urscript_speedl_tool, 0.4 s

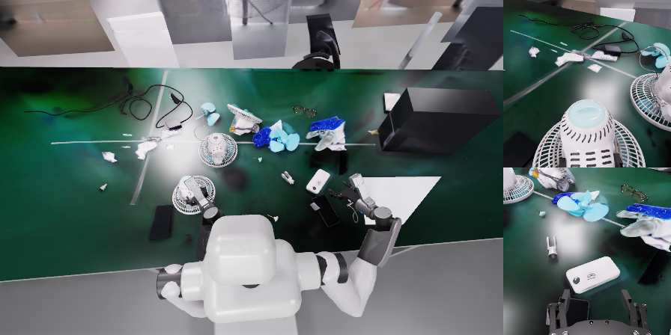R 383 1105 481, -39 57 73, 88 -1 48, 70. L -273 1134 467, -49 60 64, 79 0 61, 67. Camera 1266, -1 88 47, 100 1 0

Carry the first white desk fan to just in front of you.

speedl(in_tool([0.000, 0.000, 0.000, 0.00, 0.00, 0.00]), a=5) # right
rq_move(0) # right
speedl(in_tool([-0.051, 0.139, -0.054, -0.45, -0.02, 0.34]), a=5) # left
rq_move(74) # left
